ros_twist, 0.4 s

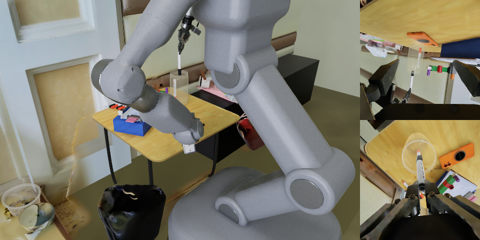R 515 -240 289, 11 23 -97, -90 44 0, 12. L 212 47 95, 69 -59 -42, 60 79 -13, 88. Camera -568 827 713, 62 -62 -48, -70 -71 0

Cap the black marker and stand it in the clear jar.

right_twist: {linear: {x: 0.002, y: 0.001, z: -0.141}, angular: {x: 0.00, y: -0.01, z: 0.00}}
right_gripper: {position: 0.000}
left_twist: {linear: {x: 0.000, y: 0.000, z: 0.000}, angular: {x: 0.00, y: 0.00, z: 0.00}}
left_gripper: {position: 0.088}
